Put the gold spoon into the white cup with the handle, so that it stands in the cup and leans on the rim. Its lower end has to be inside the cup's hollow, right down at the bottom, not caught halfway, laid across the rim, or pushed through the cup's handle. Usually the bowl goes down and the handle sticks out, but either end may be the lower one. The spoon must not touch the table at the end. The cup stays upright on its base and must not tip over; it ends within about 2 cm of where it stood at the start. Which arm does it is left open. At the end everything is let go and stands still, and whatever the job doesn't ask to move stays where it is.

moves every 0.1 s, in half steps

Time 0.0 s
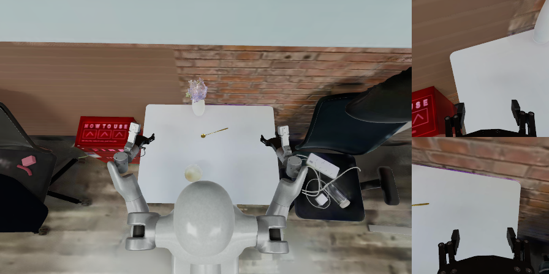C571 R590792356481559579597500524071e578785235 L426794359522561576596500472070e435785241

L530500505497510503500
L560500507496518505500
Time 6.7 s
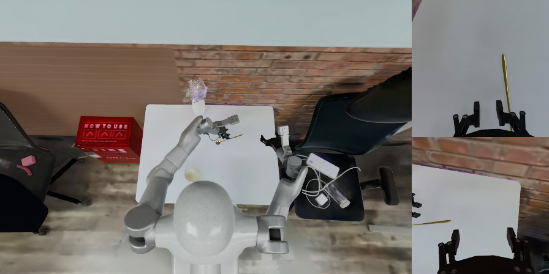C571 R590792356481559579597500524071e578785235 L540825370555582518531500405025e457761296

L533500481
L524504484
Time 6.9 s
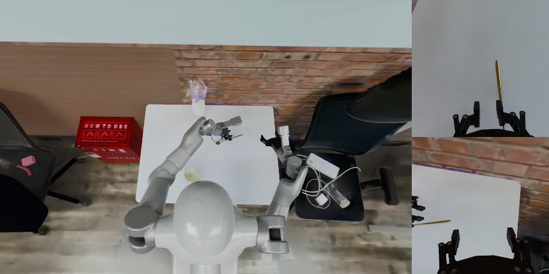C571 R590792356481559579597500524071e578785235 L543825369555582518531500405025e458762296

L522506487e503496503
L523506486e503494505
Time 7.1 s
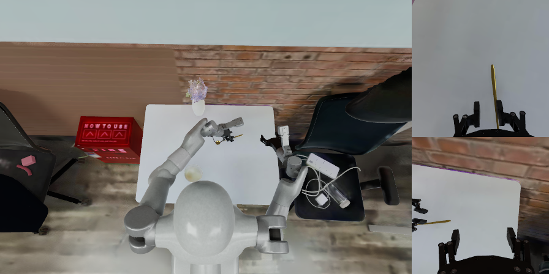C571 R590792356481559579597500524071e578785235 L546826367555581518531499405025e459762296

L514504493
L511504494
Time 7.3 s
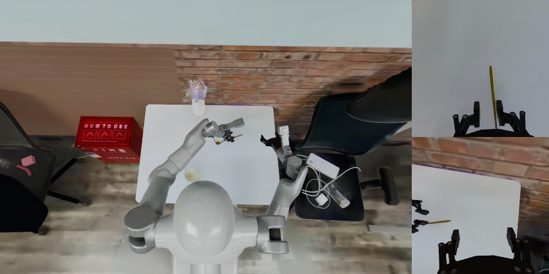C571 R590792356481559579597500524071e578785235 L547826367555582518531500405025e459761296

L515502492
L515504492
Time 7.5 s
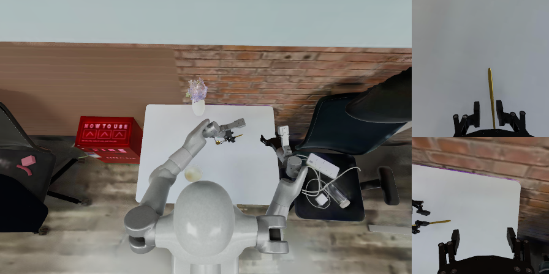C571 R590792356481559579597500524071e578785235 L547826366555582518531500405025e460761296

L514504491
L512504492
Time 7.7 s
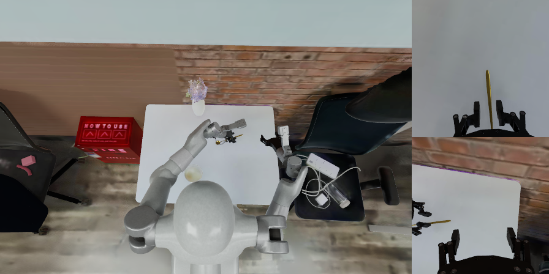C571 R590792356481559579597500524071e578785235 L549827366555582518531500405025e461761296

L508502494e498494506
L505500497e495492506
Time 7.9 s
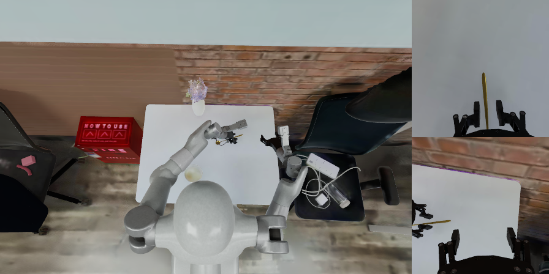C571 R590792356481559579597500524071e578785235 L550827365555582517531499405025e461761296

L496500505
hold
